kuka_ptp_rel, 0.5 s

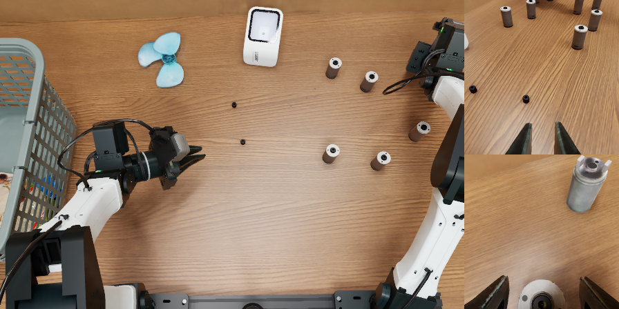R joints -16 133 91 0 4 5, 577 -433 58, 70 -28 -66, -38 -92 -1, 47. L joints 5 89 36 -1 63 51, 311 124 126, 34 -87 -37, -93 -37 2, 13. Camera 33 29 902, 33 3 -94, -1 -100 -4

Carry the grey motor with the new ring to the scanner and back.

R: PTP_REL {A1 0.11, A2 0.12, A3 0.27, A4 -0.27, A5 0.06, A6 0.10}
R: GRIP(48.5)
L: GRIP(12.8)
